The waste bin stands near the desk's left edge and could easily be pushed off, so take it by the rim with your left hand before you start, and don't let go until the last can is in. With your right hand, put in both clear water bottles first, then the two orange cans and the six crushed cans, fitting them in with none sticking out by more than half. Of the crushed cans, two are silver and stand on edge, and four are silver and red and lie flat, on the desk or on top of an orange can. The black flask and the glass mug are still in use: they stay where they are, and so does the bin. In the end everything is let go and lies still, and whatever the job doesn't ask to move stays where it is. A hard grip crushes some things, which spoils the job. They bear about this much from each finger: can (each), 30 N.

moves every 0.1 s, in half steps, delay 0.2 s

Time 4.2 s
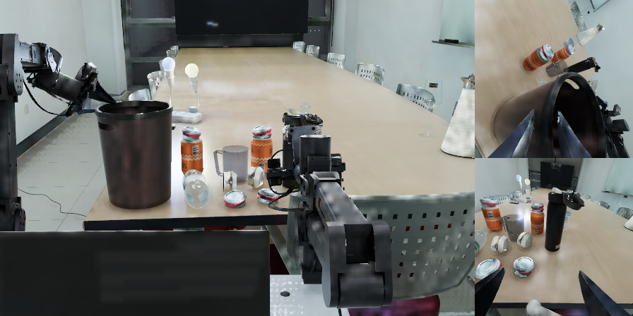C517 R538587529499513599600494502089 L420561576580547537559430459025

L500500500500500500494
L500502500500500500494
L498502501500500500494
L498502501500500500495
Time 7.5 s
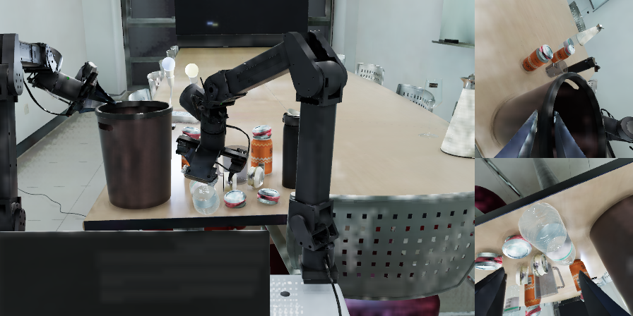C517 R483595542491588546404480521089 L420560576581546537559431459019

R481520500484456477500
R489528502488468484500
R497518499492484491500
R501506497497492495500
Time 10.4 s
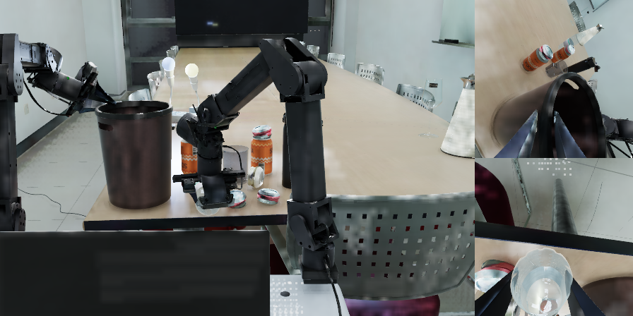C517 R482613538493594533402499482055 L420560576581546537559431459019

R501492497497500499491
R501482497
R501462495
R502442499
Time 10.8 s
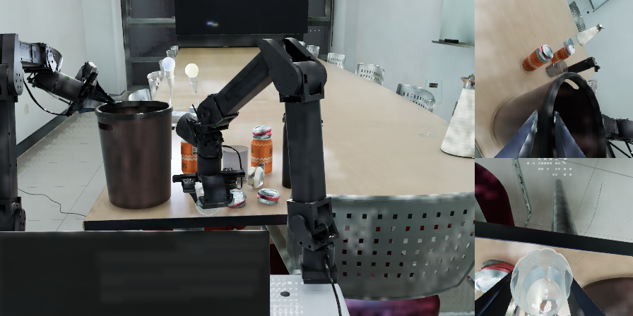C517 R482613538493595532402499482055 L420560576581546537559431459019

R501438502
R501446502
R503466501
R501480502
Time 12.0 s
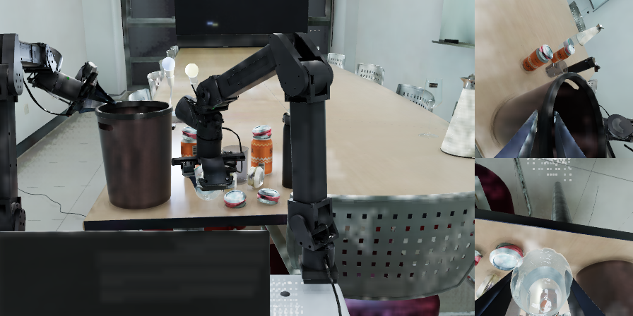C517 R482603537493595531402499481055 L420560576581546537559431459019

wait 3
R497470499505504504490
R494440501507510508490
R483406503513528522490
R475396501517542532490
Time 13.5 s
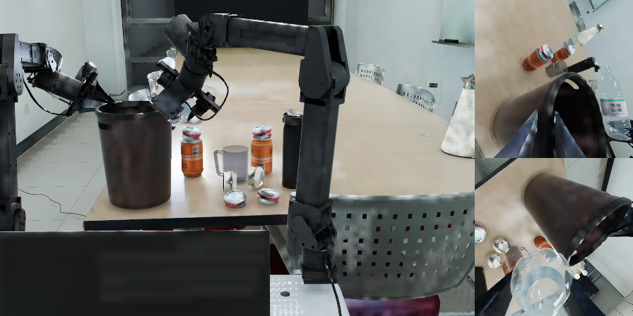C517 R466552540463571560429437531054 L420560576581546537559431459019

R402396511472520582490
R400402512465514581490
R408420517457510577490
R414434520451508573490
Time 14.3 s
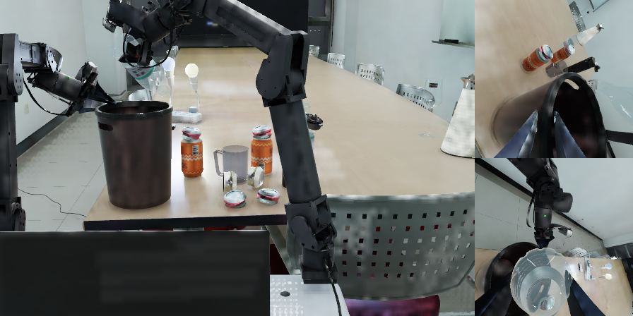C517 R436521547426543552512433573054 L420560576581546537559431459019

R489558564426516537490
R495580566427516529490
R487604549443512510490
R476618535459506497490
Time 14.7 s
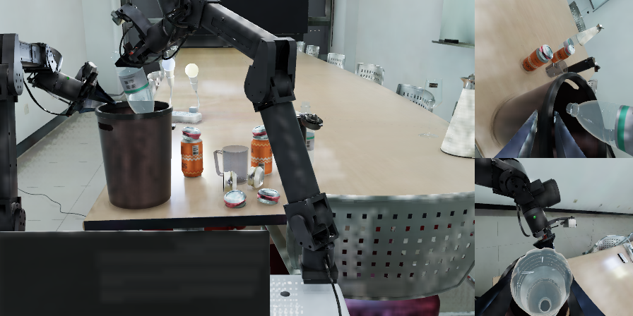C517 R434530559421546541534476591054 L420560576581547537559431459019

R465622516475500485490
R466624509482498478490
R472606507488498479490
R477590509493498483490
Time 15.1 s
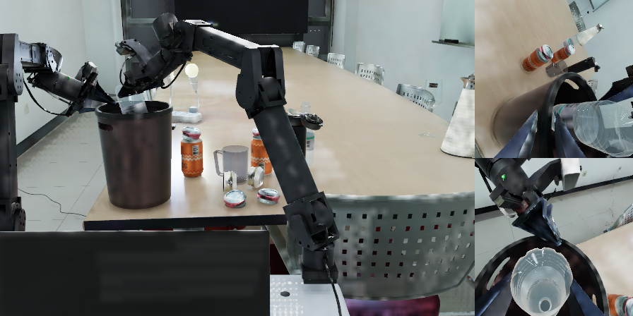C517 R432554566427560533540498592054 L420560576581547537559431459019

R483558507498498489490
R485538506500498493490
R488520503500498496519
R491508501500498500519
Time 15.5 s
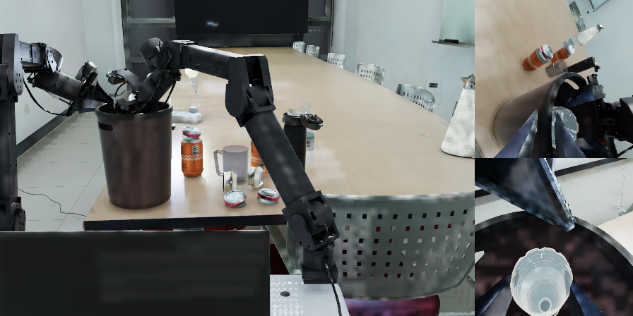C517 R429570567435570529540499592054 L420561576581547537559431459019

R496504500500498500512
R496502500
R496502500
R496502500
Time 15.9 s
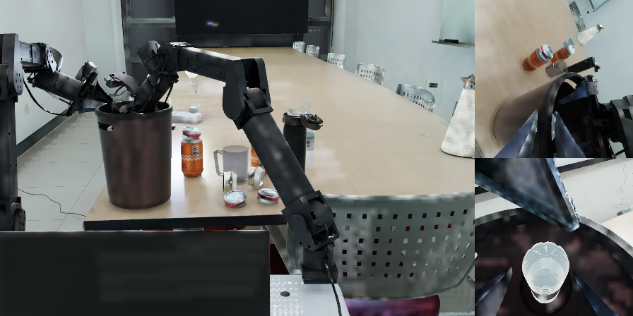C517 R428571567436571529540498592071 L420561576581547537559431459019

R496502500
R496502500
R496502500
R497502499
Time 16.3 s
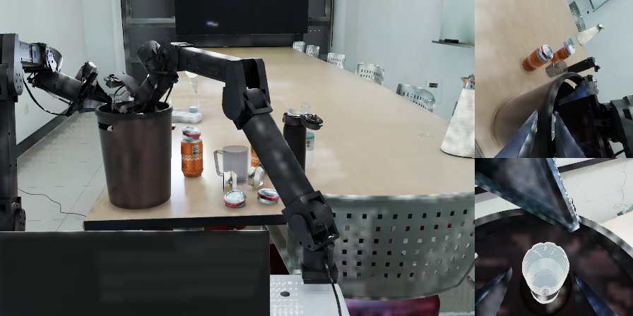C517 R428571567436571529539498592071 L420561576581547537559431459019

hold
hold
R510470497503500505500
R522438494503502510500
R542412496505506513500
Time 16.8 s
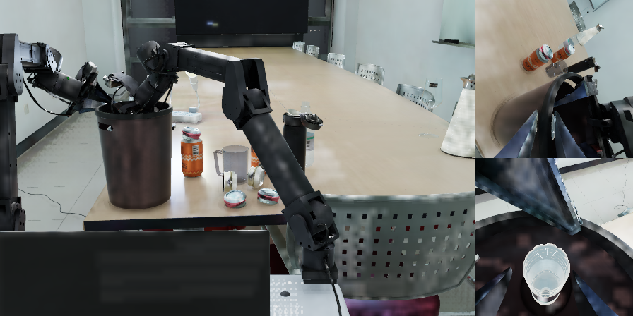C517 R427571567435570529539499592071 L420561576581547537559431459019

R552398497507508517500
R575418516505516513500
R586444528502524511500
R607468543500532507500
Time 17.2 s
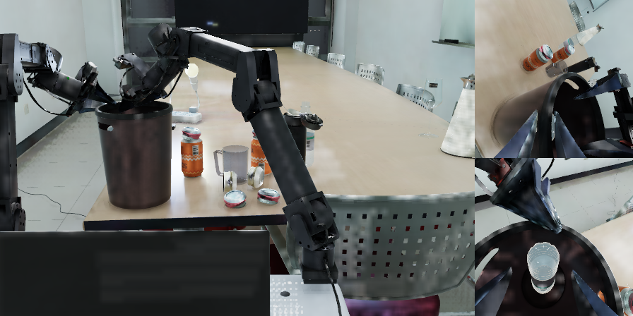C517 R435558567432565534543497590071 L421561576581547537559431459019

R619474552501538506500
R628480559504542507500
R628486559504542507500
R626492560506540506500
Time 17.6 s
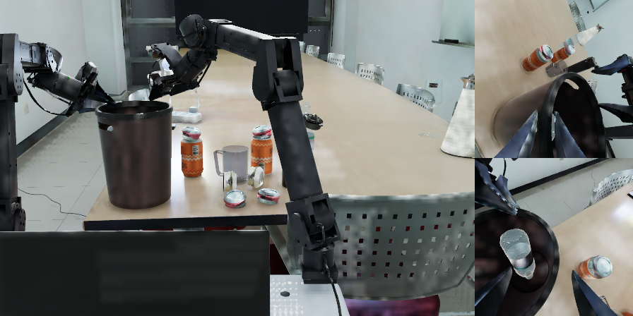C517 R456554576439563548560498580071 L420561576581547537559431459019

R625496558506540506500
R627498557506540506494
R627498557506540506494
R627498557509540507494
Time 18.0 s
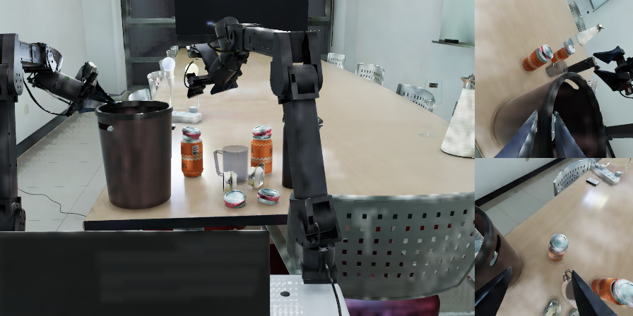C517 R481555587452561563579498561070 L420561576581547537559431459019

R627500557509540507500
R626500556509540507500
R626502556508540505500
R627510557508540505500
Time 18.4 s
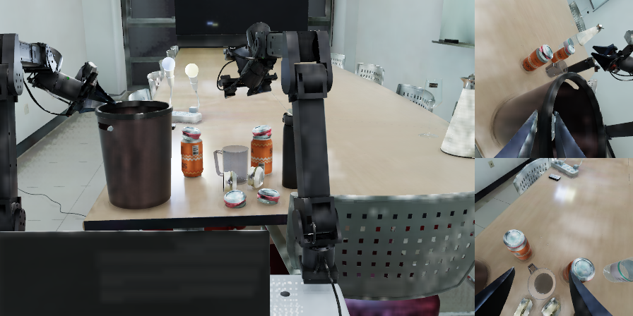C517 R506558598469558575592498539064 L420561576581547537559431459019

R629514556508542505500
R627510553511540503500
R625510549511540503500
R607510543513534502500
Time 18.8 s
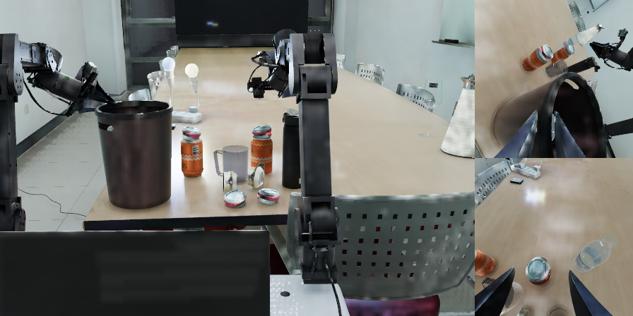C517 R530562609488555582599499515064 L420561576581547537559431459019

R592508538513530502500
R563506535510520501500
R539506535508512502500
R517496520505506501500
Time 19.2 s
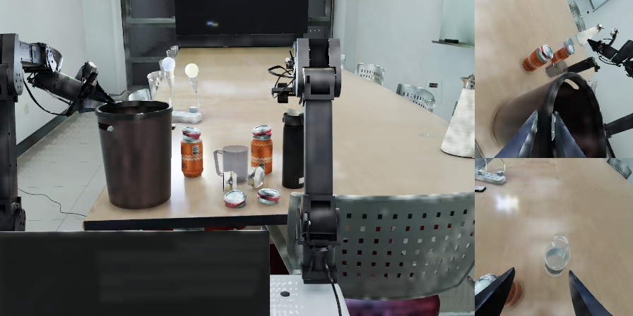C517 R550567616506551586600499494064 L420561576581547537559431459019

R507486508505504501500
R504484502
R504484502
R504484502
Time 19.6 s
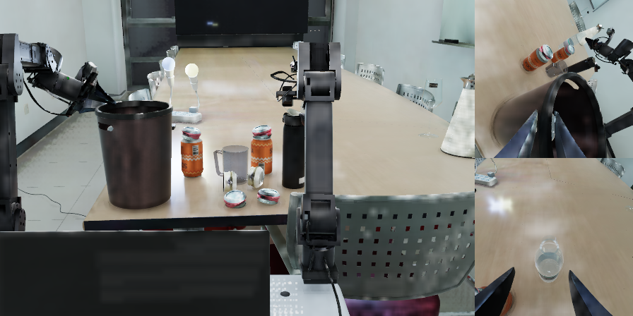C517 R553569620509551586600499491064 L420561576581547537559431459019

R503486501
R503492501
R502492499
R502494499
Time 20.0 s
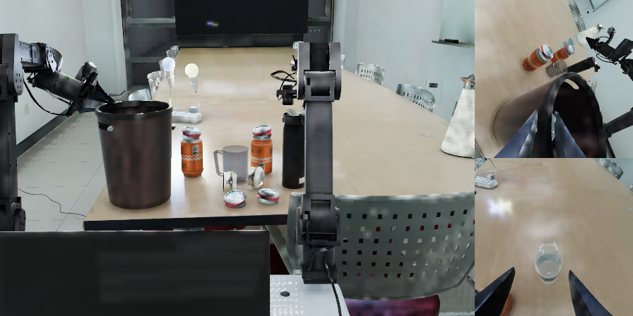C517 R553568620509550586599499490064 L420561576581547537559431459019

R500496500
R500496500
R500496500
R500496500
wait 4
R504514526
R507528551
R510550564497500499491
R507562563494498501491
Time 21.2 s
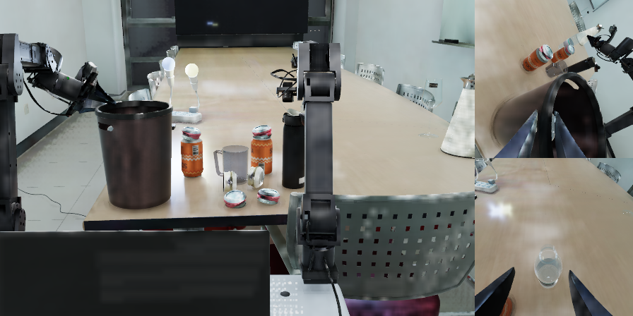C517 R554566623510547588599499489064 L420561576581547537559431459019

R504546546494498501486
R505534532496500500490
R502524515496500500482
R500520504496498500482
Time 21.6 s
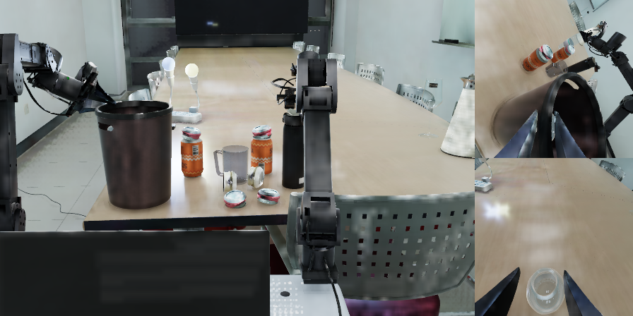C517 R555573634510548587599499489049 L420561576581547537559431459019

R497518499496498500482
R498516501496498500482
R500516500496498500483
R500516500496498500483
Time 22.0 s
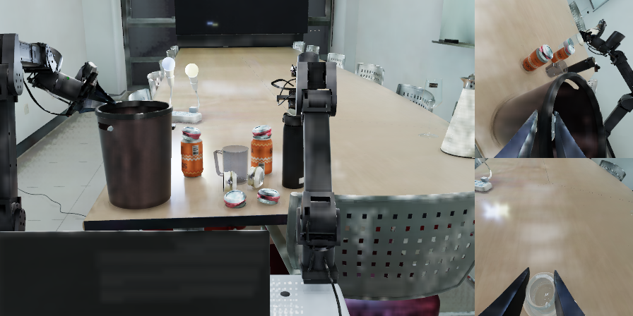C517 R555574636510548587599499489027 L420561576581547537559431459019

R500516500497500499491
R499514498497500499491
R499502498497500499491
R499492498
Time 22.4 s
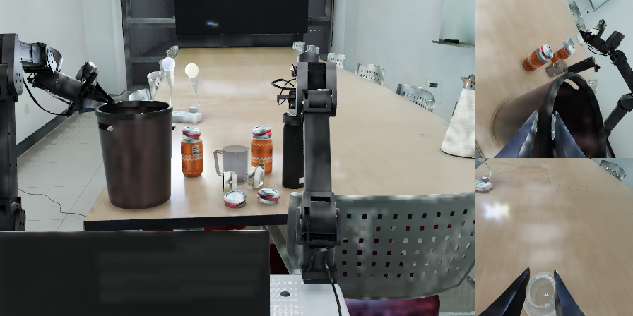C517 R555574636509548587599500489027 L420561576581547537559431459019

R498472492
R497452488
R499448487
R499456487
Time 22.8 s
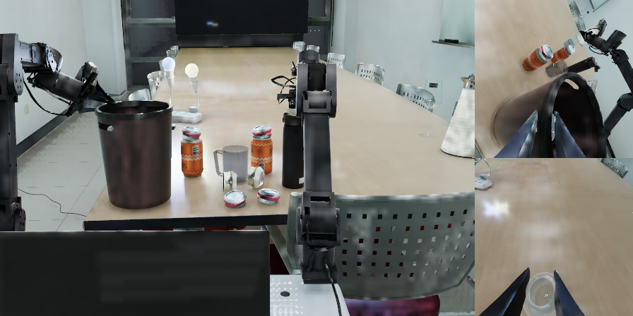C517 R555572635509550586599500489027 L420561576581547537559431459019

R498468489
R499468494
R499470498
R499474498
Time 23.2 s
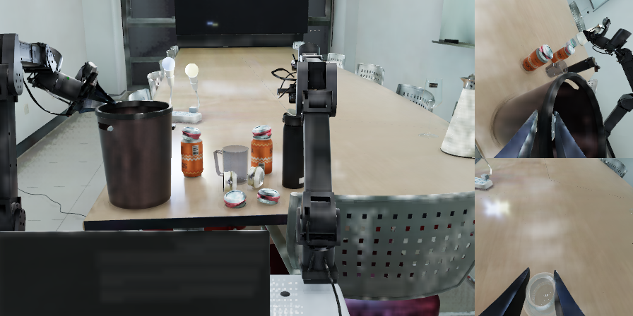C517 R555569633509551585599500489027 L420561576581547537559431459019

R499474498
R499476498
R500480500
R501488502
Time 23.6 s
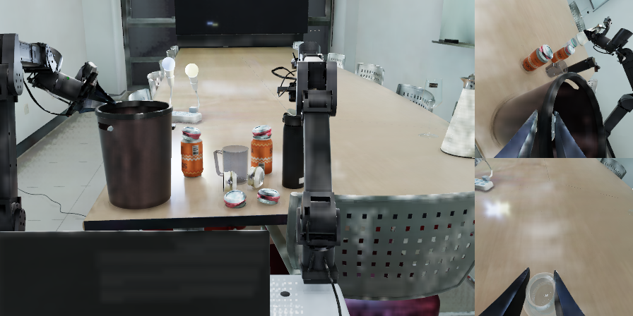C517 R555568633509551586599500489027 L420561576581547537559431459019

R500496500
hold
hold
hold
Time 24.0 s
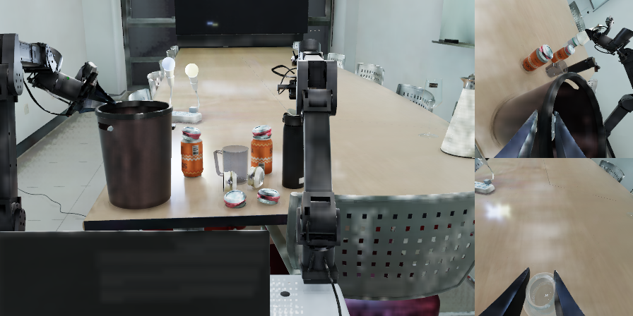C517 R555566633509549586599499490027 L420561576581547537559431459019

R489472490504494500490
R478444478508488502490
R460410468515480502490
R450398460518476503490
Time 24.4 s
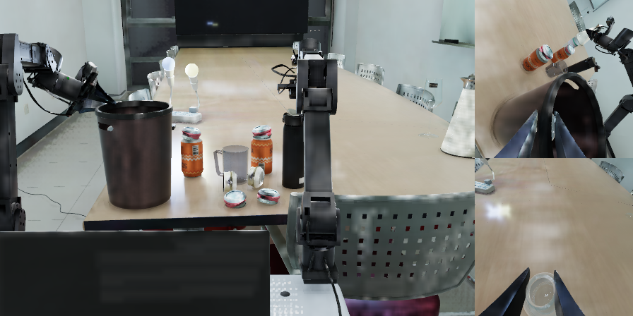C517 R555563632508548587600499491027 L420561576581547537559431459019

R436394452518472503490
R424394447516468504490
R413400443516466507490
R408412438514466508490
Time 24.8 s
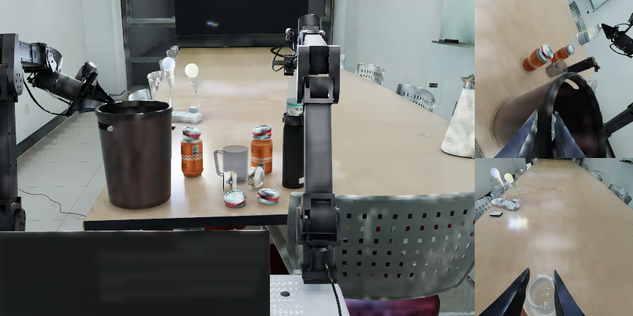C517 R546542624495537593600501505027 L420561576581547537559431459019

R397428436510464508490
R390436435508464509490
R384448434505464509490
R381456433503464510490
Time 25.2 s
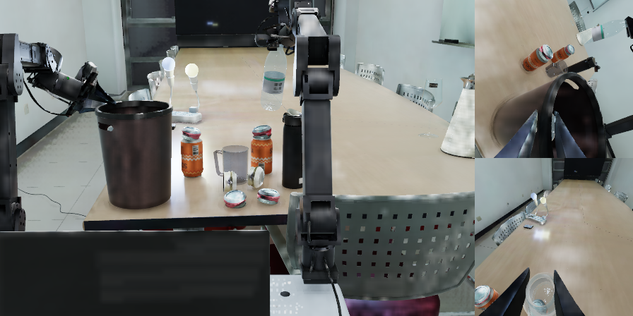C517 R528522612473525593596504527027 L420561576581547537559431459019

R380464431502466511490
R378470431499466510490
R376472432499466510490
R376476432498468508490
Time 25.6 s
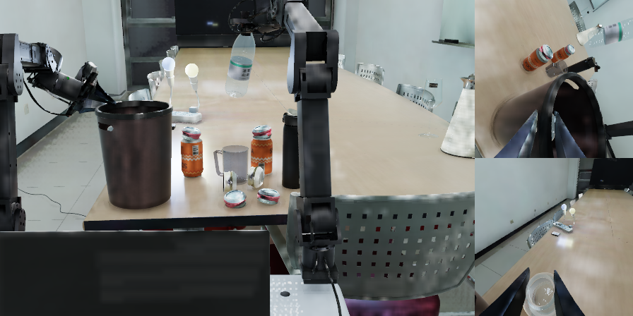C517 R504511599451519585587506548027 L420561576581547537559431459019

R375480430498468508490
R375482430497468506490
R376492432495468503490
R374506433493470500490
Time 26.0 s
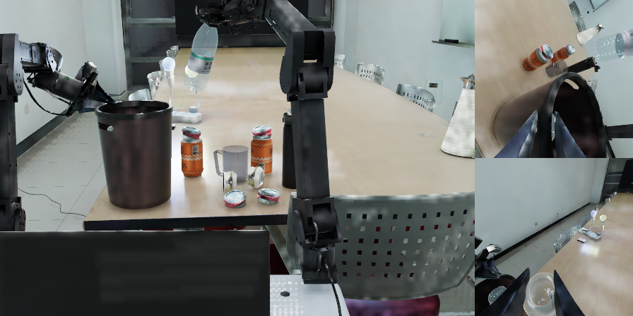C517 R480505585433515573574509566027 L420561576580547537559431459019

R382542442486472492490
R392566450482474485490
R409596452480476477490
R421616449480478470490
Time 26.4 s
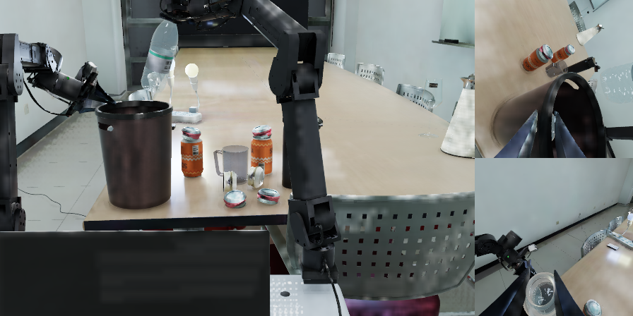C517 R456505570419517557559511580027 L420561576580547537559431459019

R432636459480480466490
R438646467479482464490
R444654489480484463490
R449656505480486463490
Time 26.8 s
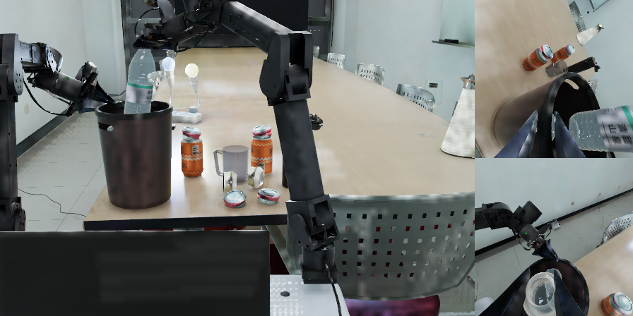C517 R441524560417537542549511587027 L420561576580547537559431459019

R454648516482488466490
R460636519484490470490
R471612517491494477490
R481598516494496482490
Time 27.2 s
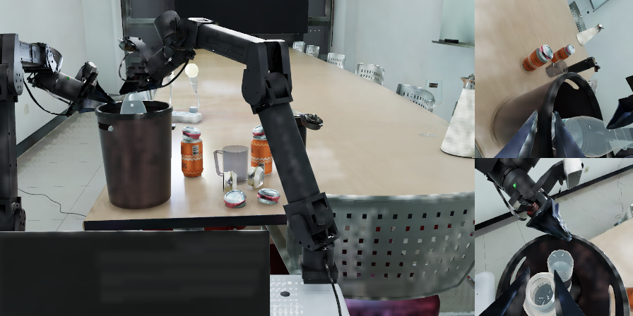C517 R432552560424558529543512589027 L420561576580547537559431459019

R489572509497498490490
R494556506
R498534504499500498514
R500528504496502498511
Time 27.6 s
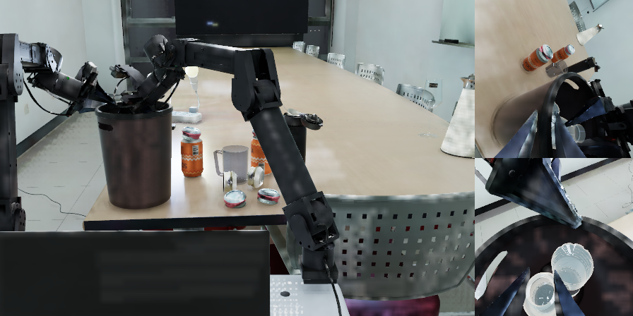C517 R429566562429565525541511590027 L420561576580547537559431459019

R500520504496502498506
R498516501
R500516500
R500516500
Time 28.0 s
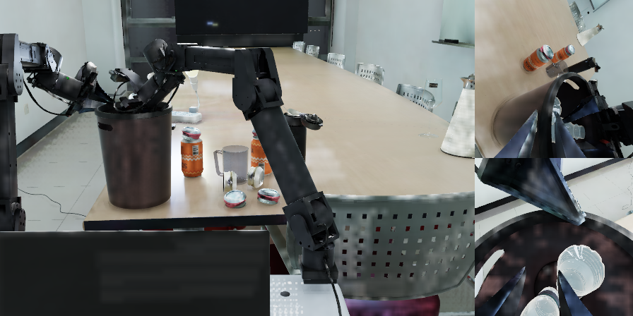C517 R428568562428565525541510591037 L420561576580547537559431459019

R500514500
R500510500
R502508499
R502504499
